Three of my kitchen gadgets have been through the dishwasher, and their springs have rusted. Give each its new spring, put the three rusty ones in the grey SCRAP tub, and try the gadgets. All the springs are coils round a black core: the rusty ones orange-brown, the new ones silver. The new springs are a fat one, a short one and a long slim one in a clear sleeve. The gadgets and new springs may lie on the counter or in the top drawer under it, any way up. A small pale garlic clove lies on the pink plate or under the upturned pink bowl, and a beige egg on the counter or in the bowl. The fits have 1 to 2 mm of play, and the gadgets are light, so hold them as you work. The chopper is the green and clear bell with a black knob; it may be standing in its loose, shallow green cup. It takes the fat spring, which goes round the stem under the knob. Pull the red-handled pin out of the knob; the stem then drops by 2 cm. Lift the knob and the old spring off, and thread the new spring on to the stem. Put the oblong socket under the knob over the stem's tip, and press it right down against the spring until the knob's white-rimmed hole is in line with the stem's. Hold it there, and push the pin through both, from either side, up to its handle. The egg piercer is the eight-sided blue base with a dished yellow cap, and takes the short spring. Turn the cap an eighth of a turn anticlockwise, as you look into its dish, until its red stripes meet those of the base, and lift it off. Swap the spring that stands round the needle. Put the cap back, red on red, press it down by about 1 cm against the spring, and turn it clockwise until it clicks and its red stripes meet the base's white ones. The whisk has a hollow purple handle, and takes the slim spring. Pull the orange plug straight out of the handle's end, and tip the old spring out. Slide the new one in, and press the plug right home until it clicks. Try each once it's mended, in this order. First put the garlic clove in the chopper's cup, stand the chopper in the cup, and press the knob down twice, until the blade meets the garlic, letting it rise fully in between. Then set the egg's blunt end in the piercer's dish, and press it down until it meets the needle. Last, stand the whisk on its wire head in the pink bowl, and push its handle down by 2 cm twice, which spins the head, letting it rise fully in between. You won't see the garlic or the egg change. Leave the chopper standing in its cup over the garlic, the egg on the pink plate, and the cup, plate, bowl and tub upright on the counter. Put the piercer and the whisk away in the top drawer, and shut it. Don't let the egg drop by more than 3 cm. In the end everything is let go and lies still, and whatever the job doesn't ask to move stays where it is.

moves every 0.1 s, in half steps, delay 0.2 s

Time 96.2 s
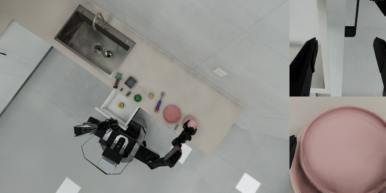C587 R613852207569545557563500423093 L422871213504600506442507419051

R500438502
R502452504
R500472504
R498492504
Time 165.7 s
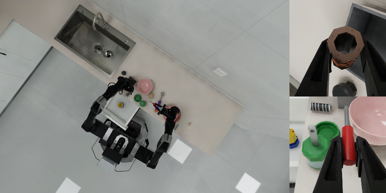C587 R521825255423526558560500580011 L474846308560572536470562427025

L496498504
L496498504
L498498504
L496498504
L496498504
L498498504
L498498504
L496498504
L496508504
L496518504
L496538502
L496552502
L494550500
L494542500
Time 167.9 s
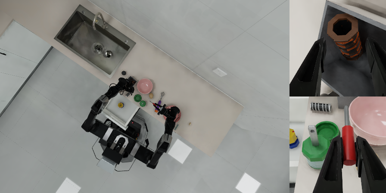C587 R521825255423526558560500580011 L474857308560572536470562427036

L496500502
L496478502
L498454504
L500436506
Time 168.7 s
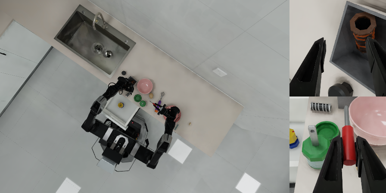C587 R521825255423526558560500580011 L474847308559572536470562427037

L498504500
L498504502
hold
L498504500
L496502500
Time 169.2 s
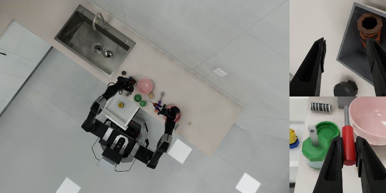C587 R521825255423526558560500580011 L474845308560571537470562427037

hold
L496498494494492500513
L494498488488486498513
L494492470478474494507
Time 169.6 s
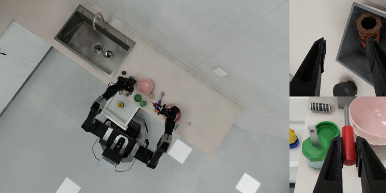C587 R521825255423526558560500580011 L474846308559572537471561426039

L493486458470462492500
L491482450468460492500
L489480452468458492500
L485490454468456494500
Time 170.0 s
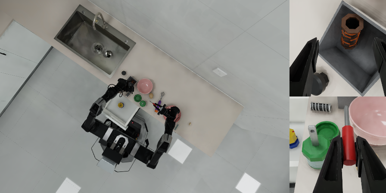C587 R521825255423526558560500580011 L472845302554576536493547412049

L485498454470456494500
L483522452472456494500
L481538452472454494500
L477548450474454494500
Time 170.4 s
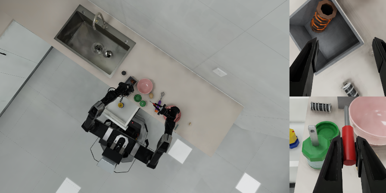C587 R521825255423526558560500580011 L469843294547581536527525407049

L475550450476454494500
L475544454480462496500
L476534462484470496500
L482520476490478496500
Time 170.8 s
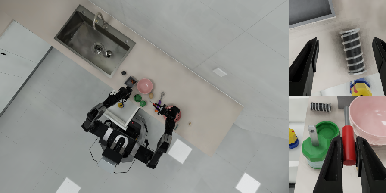C587 R521825255423526558560500580011 L465852285539585535559506419049

L488512484494488498500
L496504492
hold
hold
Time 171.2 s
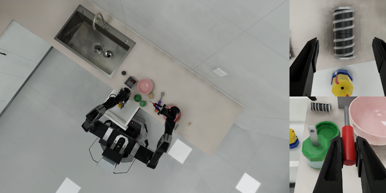C587 R521825255423526558560500580011 L462857280536587534569500428049

hold
L500508500
L500516500500498500500
L500536500
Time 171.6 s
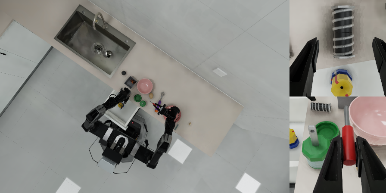C587 R521825255423526558560500580011 L462857280536587534569500428049

L500550500500496502500
L498558498
L498554496
L500538498
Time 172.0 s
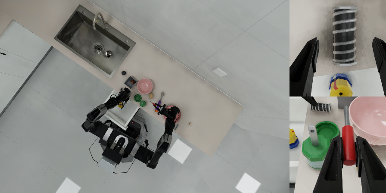C587 R521825255423526558560500580011 L462863280536586536571500430049

L498526498
L500516500
L500510500
L498504500
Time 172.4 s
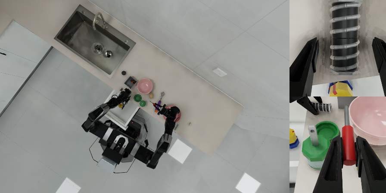C587 R521825255423526558560500580011 L462869280535587535571500430049

L498500500
L500498500500500500460
L500500500500500500460
L498502500500500500465
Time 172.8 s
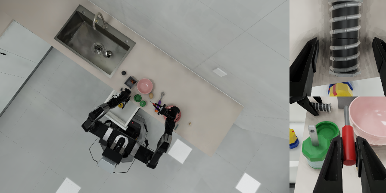C587 R521825255423526558560500580011 L462870280535587535571500430042

L500502500500500500476
L498502500500500500476
L498502500500500502476
L498478500
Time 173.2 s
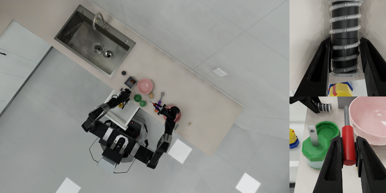C587 R521825255423526558560500580011 L462870280535587535571500430025

L500454500
L502460502
L504478504
hold
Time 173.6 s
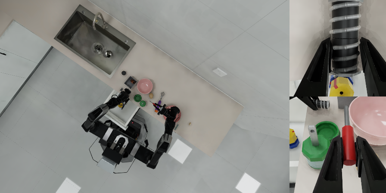C587 R521825255423526558560500580011 L462866279534587535571500430025

hold
hold
hold
hold
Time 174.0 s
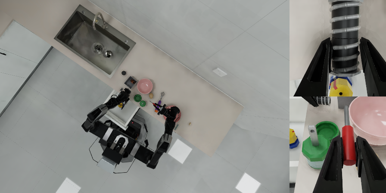C587 R521825255423526558560500580011 L462864280535587535571500430025

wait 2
L506496498494494492490
L514492492488488488490
L524484486478478478490
L534478482468470470490
L536474478464468470490
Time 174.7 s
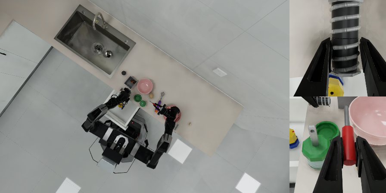C587 R521825255423526558560500580011 L464863279538587532576491436025

L538470478464468470490
L536468476462468472490
L534466474460468474490
L534464474458470475490
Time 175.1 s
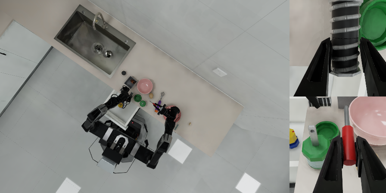C587 R521825255423526558560500580011 L471858274550584521584460463025

L532464474458470477490
L530460474456470479490
L528460472454472479490
L528458474454472481490
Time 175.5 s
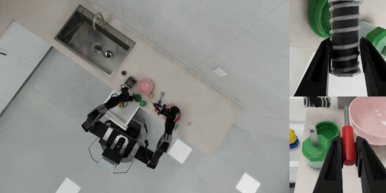C587 R521825255423526558560500580011 L477851269560580508580440500025

L524456474452474485490
L522454474452476485490
L522454474450476487490
L518454474448476491490
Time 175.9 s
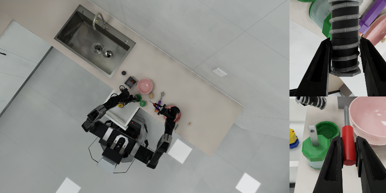C587 R521825255423526558560500580011 L482843264569572495568438539025

L516452474448478493490
L514452472448480495490
L512454472448480495490
L510452472446482497490
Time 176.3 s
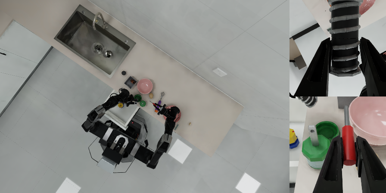C587 R521825255423526558560500580011 L485834259575564482555457572025

L508452472446484499490
L522470484456488501490
L534492494466492502490
L550524507480496502490
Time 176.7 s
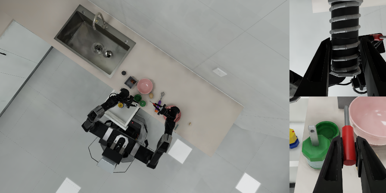C587 R521825255423526558560500580011 L488825254579554469543489590025

L558548517492500500490
L546542515
L530528508
L514506502
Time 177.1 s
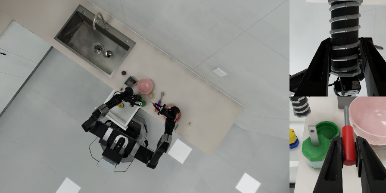C587 R521825255423526558560500580011 L496830255579550465540501592025

L506496500
L502496498
hold
hold
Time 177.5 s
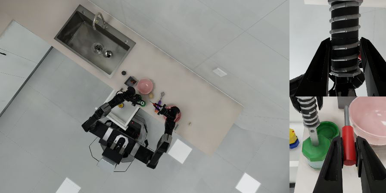C587 R521825255423526558560500580011 L499832256579550465540501592025

L500498498
L500502498500500498490
L498504498500500494490
L498506496500500494490
L496506496
L498506498
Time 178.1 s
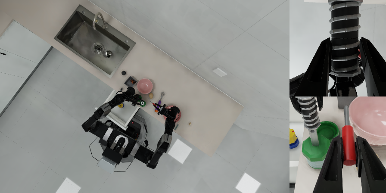C587 R521825255423526558560500580011 L499833256580548465540499592025

L500508500
L500510500
L498510500
L498510500
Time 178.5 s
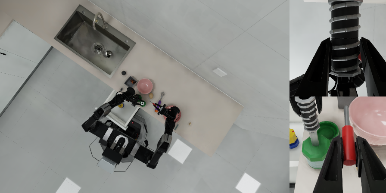C587 R521825255423526558560500580011 L499834256581548465540499592025

L500506500
hold
hold
hold
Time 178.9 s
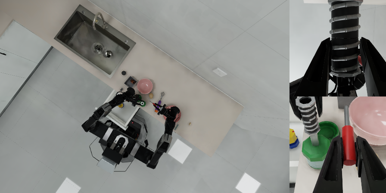C587 R521825255423526558560500580011 L499836256581548465540499592025

L500520500
L500542500
L498554498
L498558498
L498536500498500500522
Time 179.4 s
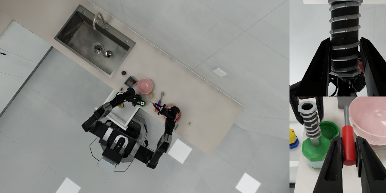C587 R521825255423526558560500580011 L499840256581547466540498592025

L498514500500500500522
L498502500500500500518
hold
hold
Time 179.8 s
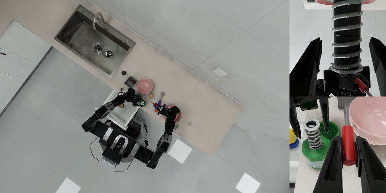C587 R521825255423526558560500580011 L499846255581547465540499592045

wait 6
L490494506
L480488510
L462478522502500500500
L450472527504500498500
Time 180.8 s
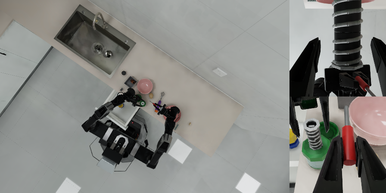C587 R521825255423526558560500580011 L498845256581547465541499591046

L455476541520502492518
L465484550534508486518
L473494556544512485510
L477500562550512485500
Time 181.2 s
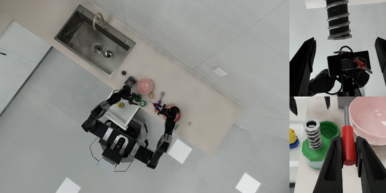C587 R521825255423526558560500580011 L490840262582547467543486589058

L479500564554512485500
L479500566554512487500
L477498566554510487500
L475498566556510489500
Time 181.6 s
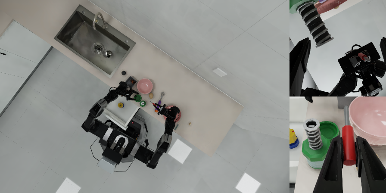C587 R521825255423526558560500580011 L486840273585547476548449571064

L471498562556512491500
L469500562556512493500
L469498564556512495500
L469498564556512497500
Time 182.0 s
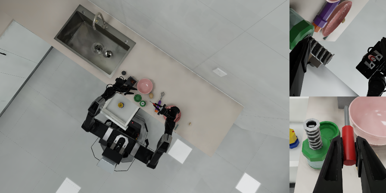C587 R521825255423526558560500580011 L481839285587547487548421539064

L467506562556512499500
L465512562556510499500
L463522562556510501500
L459530560556512503500
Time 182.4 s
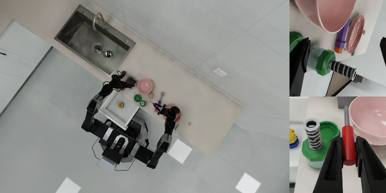C587 R521825255423526558560500580011 L474838298588547500547412491064

L457536557554512507500
L457536557554510507500
L455534553556510509500
L453534551556510511500
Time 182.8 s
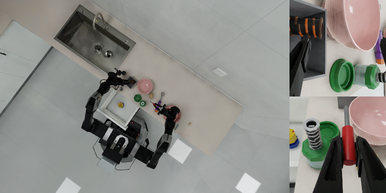C587 R521825255423526558560500580011 L468843308588547510546423455064

L451534551554512513500
L449534551554512515500
L447534549552510515500
L447532547552510517500
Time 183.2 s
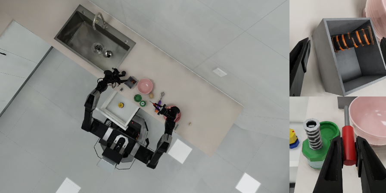C587 R521825255423526558560500580011 L459848318586546522544454423064

L454530539546508517500
L460526534538506514500
L472518522524504508500
L482512514512502506500
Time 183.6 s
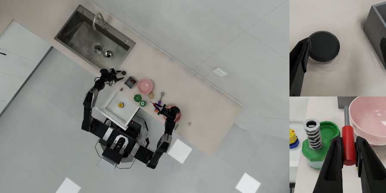C587 R521825255423526558560500580011 L450853327583546532540490409064

L492508506506500504500
L496506502
hold
hold
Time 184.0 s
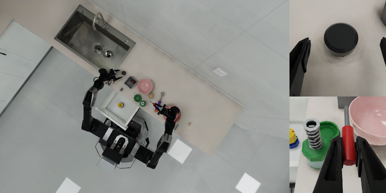C587 R521825255423526558560500580011 L447855329582545535539500408064

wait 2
L504508504
L508514506
L520530508
L528538510
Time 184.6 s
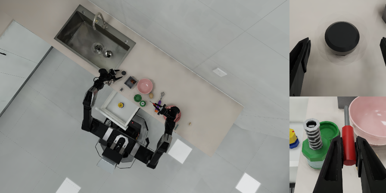C587 R521825255423526558560500580011 L447856329582546535540500408064

L534542508
L532540508
L524526506
L518518502
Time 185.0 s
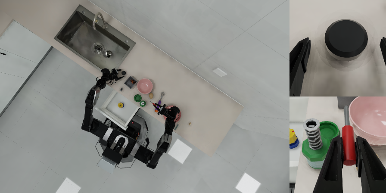C587 R521825255423526558560500580011 L451863332581546535540500408064

L512510502
L508504500
L506498500
L506496498
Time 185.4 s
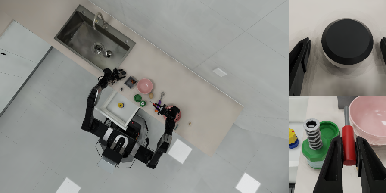C587 R521825255423526558560500580011 L453867333581546535540500408064

L506496498498500498460
L506498498498500498460
L504498498500502500460
L504498498500502500460
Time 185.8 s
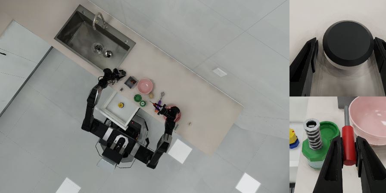C587 R521825255423526558560500580011 L453866333581546535540500408046

L504498498500500500460
L504498498500500500460
L504474498
L506450498
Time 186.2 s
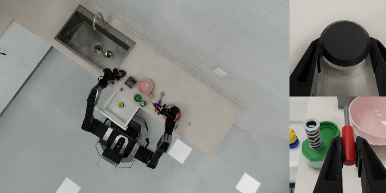C587 R521825255423526558560500580011 L453866333581546535540500408041

L506456500
L506472502
L506494498
L504502496
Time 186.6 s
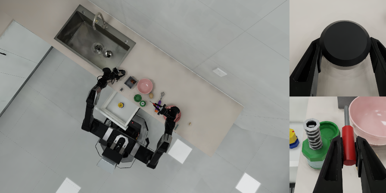C587 R521825255423526558560500580011 L453860333582546536540500408041

L504502496
L504500496
L504500496
L504500498
L504500498
L506500498
L504500496
L504498496
L504498498
L510482490504506500490
L516468480508510500490
L530430464514516500490
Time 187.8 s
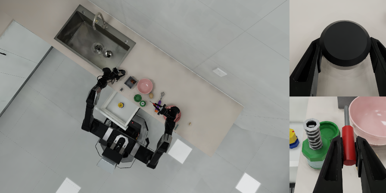C587 R521825255423526558560500580011 L453860333581546535540500408041

L539400450520522498490
L545382445524524498490
L543382445526524500490
L545386443524524500490
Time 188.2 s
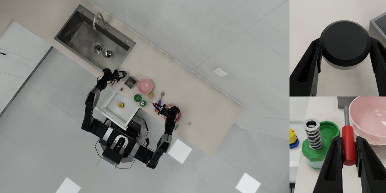C587 R521825255423526558560500580011 L458848326585543531529510405041

L545388441522526498490
L555420431514526498490
L563450425504526500490
L575490407494530502490
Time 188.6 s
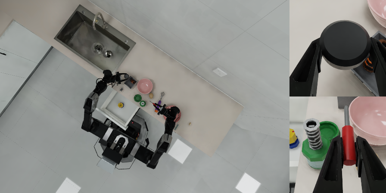C587 R521825255423526558560500580011 L466827315589540523514526404041

L579514401488530504490
L577528393484530506490
L573528391484530506490
L565524387484530506490
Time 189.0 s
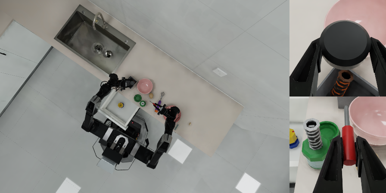C587 R521825255423526558560500580011 L479826298591542505495522403042

L561522383484530506490
L555522383486530506490
L549520383486528506490
L539518396486524508490
